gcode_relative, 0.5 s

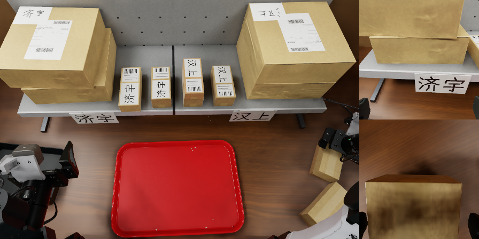R 320 -522 62, 24 -10 -96, -47 -88 -2, 92. L 241 312 253, 97 11 -20, 11 -99 0, 93. Camera 51 0 784, 46 -1 -89, 1 -100 1

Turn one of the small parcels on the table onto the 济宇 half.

T1 G91 G1 X0.7 Y1.2 Z0.3 A0.2 B-0.2 C-0.1 S21.8
T2 G91 G1 X0.0 Y0.0 Z0.0 A0.0 B0.0 C0.0 S93.2
